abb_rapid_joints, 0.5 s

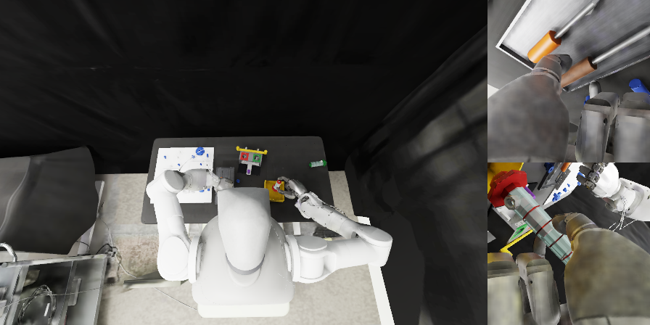R joints 44 -80 8 109 -71 -31 12, 354 -197 148, 21 80 -56, -96 27 3, 21, tips -39 -81 196, -38 -109 196, -19 -77 100, 0 -79 94, 19 -84 81. L joints 96 -22 -56 76 -126 -38 22, 333 97 25, -4 -5 -100, 0 -100 5, 39, tips -45 76 197, -44 124 199, -17 76 101, 2 78 95, 22 81 85. Camera 48 -4 1268, 37 0 -93, -1 -100 -1
T_ROB_R: MoveAbsJ [44.5,-80.0,8.2,109.5,-71.2,-31.0,11.7], vmax, fine, tool0;
T_ROB_R: g_MoveTo 21.1;
T_ROB_R: Set_thumb [-39.0,-80.8,196.1];
T_ROB_R: Set_index [-37.7,-108.7,195.7];
T_ROB_R: Set_middle [-18.9,-76.7,99.8];
T_ROB_R: Set_ring [-0.2,-79.0,93.9];
T_ROB_R: Set_little [19.3,-84.2,81.2];
T_ROB_L: MoveAbsJ [95.6,-22.4,-55.8,75.6,-125.8,-37.6,22.0], vmax, fine, tool0;
T_ROB_L: g_MoveTo 39.1;
T_ROB_L: Set_thumb [-45.1,75.6,197.4];
T_ROB_L: Set_index [-44.4,123.7,199.2];
T_ROB_L: Set_middle [-16.5,76.2,101.3];
T_ROB_L: Set_ring [1.9,78.1,94.8];
T_ROB_L: Set_little [21.6,80.9,84.9];

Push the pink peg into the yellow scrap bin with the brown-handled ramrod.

T_ROB_R: g_MoveTo 0.0;
T_ROB_R: Set_thumb [-39.0,-80.7,196.2];
T_ROB_L: MoveAbsJ [94.6,-20.6,-57.4,73.6,-125.0,-39.0,21.0], vmax, fine, tool0;
T_ROB_L: g_MoveTo 17.8;
T_ROB_L: Set_thumb [-40.2,84.6,193.6];
T_ROB_L: Set_index [-39.7,111.2,195.3];
